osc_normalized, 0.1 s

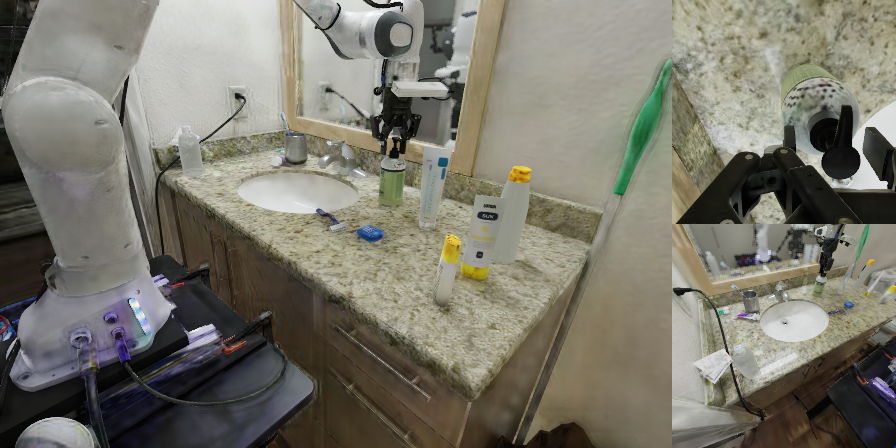R 689 -48 145, -2 -2 -100, -91 42 1, 54. Camera -85 -583 379, 65 62 -44, 70 -72 2

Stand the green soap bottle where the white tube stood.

[0.002, 0.000, -0.006, 0.001, 0.000, 0.004, 0.68]
